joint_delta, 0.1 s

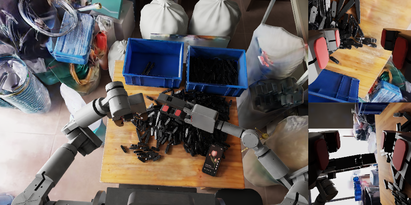R joints -59 50 46 -102 -75 -30 -147, 539 5 168, 38 91 -17, -7 -15 -99, 106. L joints -150 -103 140 -85 -42 122 93, 463 159 109, 10 -4 -99, -26 96 -6, 106. Camera 41 17 1291, 41 3 -91, 6 -100 0

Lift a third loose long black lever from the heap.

R511501495496491500517499 L538468522507498514421500
